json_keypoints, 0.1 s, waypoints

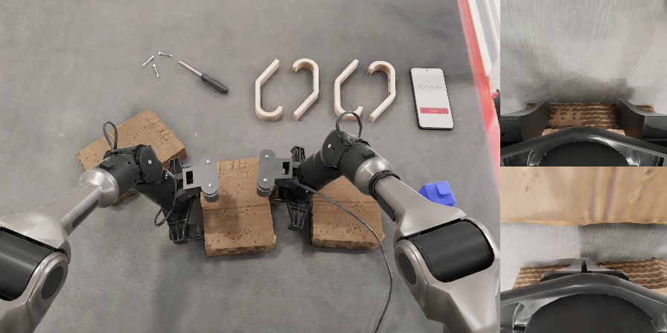R 391 -63 22, 2 41 -91, -100 0 -2, 0. L 359 90 22, 3 -36 -93, 99 13 -2, 86. Camera 15 -15 868, 47 0 -88, 1 -100 0
{"right": {"points": [389.3, -111.5, 131.6, 401.1, -62.5, 22.2, 381.1, -62.5, 21.9]}, "left": {"points": [355.8, 133.4, 133.7, 411.3, 96.9, 20.6, 306.4, 83.5, 23.0]}}

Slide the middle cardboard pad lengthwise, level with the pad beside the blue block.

{"right": {"points": [381.8, -120.1, 128.0, 388.6, -72.9, 17.5, 368.6, -73.9, 17.6]}, "left": {"points": [373.4, 131.8, 135.0, 421.7, 83.0, 23.3, 316.0, 85.3, 26.7]}}
